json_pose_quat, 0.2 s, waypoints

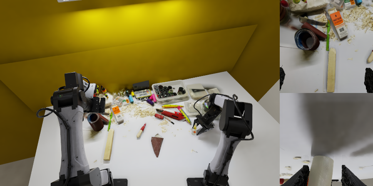R 281 -256 24, -31 50 -81, -88 -46 5, 40. L 275 295 307, 49 0 -87, -1 -100 0, 94. Camera -126 62 855, 66 2 -75, -1 -100 -3
{"right": {"position": [0.281, -0.256, 0.024], "rotation": [0.140, -0.810, 0.498, 0.275], "gripper": 0.040}, "left": {"position": [0.275, 0.295, 0.307], "rotation": [0.001, -0.967, 0.004, -0.256], "gripper": 0.094}}

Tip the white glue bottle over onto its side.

{"right": {"position": [0.284, -0.252, 0.026], "rotation": [0.146, -0.821, 0.489, 0.257], "gripper": 0.029}}
